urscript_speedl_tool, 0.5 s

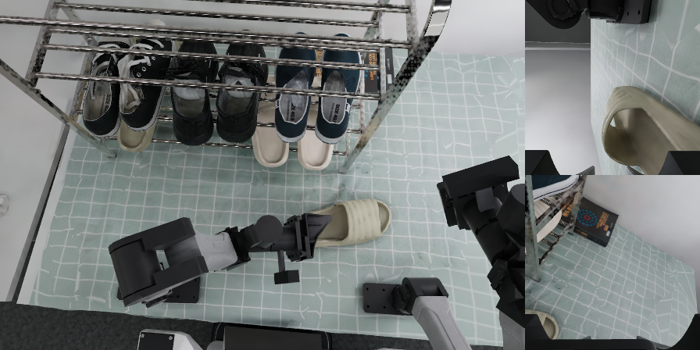R 379 633 162, 6 59 81, 89 -40 22, 49. L 148 832 145, 96 29 6, -29 96 -4, 34. Camera 915, 0 96 30, 100 0 0

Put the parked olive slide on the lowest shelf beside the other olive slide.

speedl(in_tool([0.000, 0.000, 0.000, 0.00, 0.00, 0.00]), a=5) # right
rq_move(86) # right
speedl(in_tool([-0.003, 0.027, 0.084, 0.00, 0.00, -0.03]), a=5) # left
rq_move(140) # left
